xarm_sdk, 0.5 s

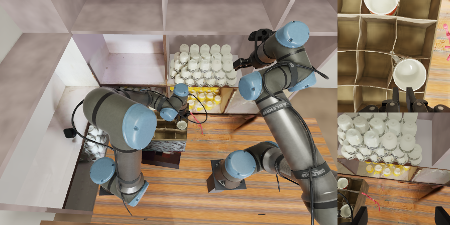R 378 -357 419, 48 1 -88, 3 -100 1, 88. L 351 -63 10, 2 0 -100, 0 -100 0, 14. Camera -199 0 1020, 51 0 -86, -4 -100 -2
right.set_servo_cartesian([377.8, -357.2, 419.4, 179.5, -28.4, 2.1])
right.set_gripper_position(850)
left.set_servo_cartesian([350.6, -63.1, 9.9, 179.9, -1.1, 0.1])
left.set_gripper_position(131)

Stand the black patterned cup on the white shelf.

left.set_servo_cartesian([355.5, -78.2, -44.3, 179.7, 0.1, 0.1])
